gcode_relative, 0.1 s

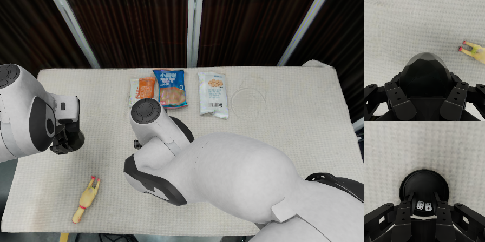R 475 138 30, 4 1 -100, 18 -98 0, 29. L 449 395 138, -1 0 -100, -97 -26 1, 67. Camera 216 33 883, 40 3 -92, 11 -99 1

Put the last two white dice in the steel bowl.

T1 G91 G1 X-2.2 Y-0.5 Z-0.3 A-0.1 B0.5 C-0.4 S28.9
T2 G91 G1 X0.0 Y0.0 Z0.0 A0.0 B0.0 C0.0 S53.0
